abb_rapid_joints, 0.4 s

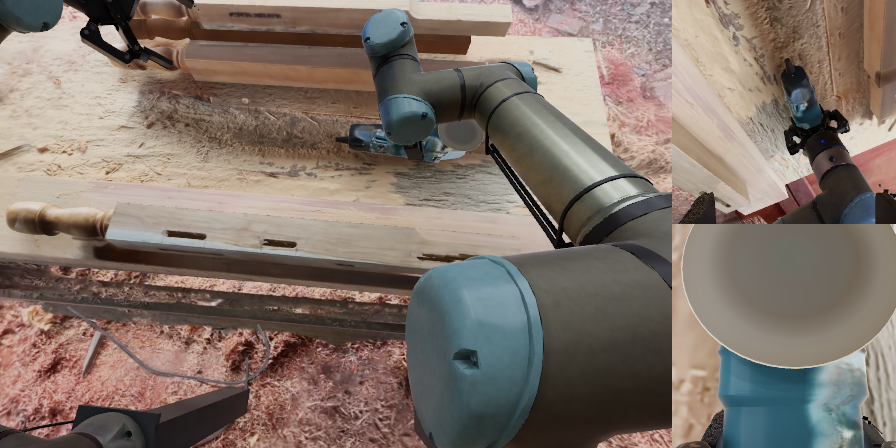R joints 101 -51 79 -115 -109 -77, 675 -192 46, -1 -33 -94, -100 2 0, 68. L joints 81 -72 78 -105 -139 100, 628 198 368, -1 -75 -66, 93 -26 27, 88. Camera 224 -72 750, 33 7 -94, 8 -100 -4
T_ROB_R: MoveAbsJ [100.7,-50.5,78.7,-114.7,-108.7,-76.9], vmax, fine, tool0;
T_ROB_R: g_MoveTo 67.8;
T_ROB_L: MoveAbsJ [80.9,-71.8,77.6,-104.9,-138.6,99.9], vmax, fine, tool0;
T_ROB_L: g_MoveTo 87.6;

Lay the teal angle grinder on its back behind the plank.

T_ROB_R: MoveAbsJ [100.7,-50.2,78.7,-115.1,-108.7,-76.9], vmax, fine, tool0;
T_ROB_R: g_MoveTo 27.9;
